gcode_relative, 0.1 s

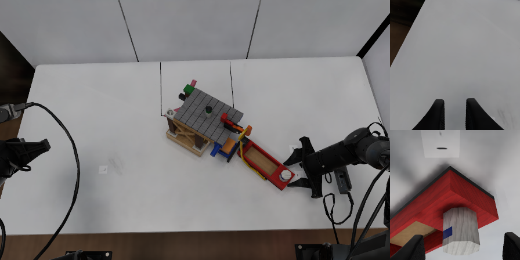R 230 -258 62, -2 49 -87, -100 -1 2, 57. L 238 378 314, 66 21 -72, 30 -95 0, 15. Camera 1 4 861, 43 1 -90, -3 -100 -2

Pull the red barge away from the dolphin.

T1 G91 G1 X-0.3 Y0.7 Z-1.5 A0.0 B0.0 C0.0 S57.7
